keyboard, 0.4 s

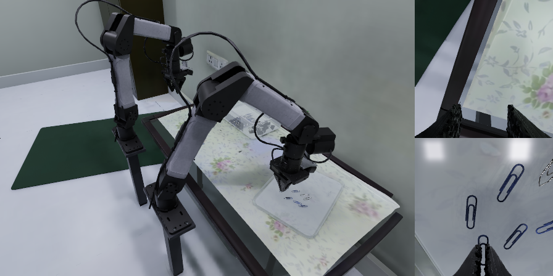R 244 598 543, -1 100 0, 51 0 -86, 6. L -145 506 1057, 0 100 0, 78 0 -62, 36. Camera 631, 0 59 80, 100 0 0

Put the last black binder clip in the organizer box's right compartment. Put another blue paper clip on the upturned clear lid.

R> i1 x6 L> x1
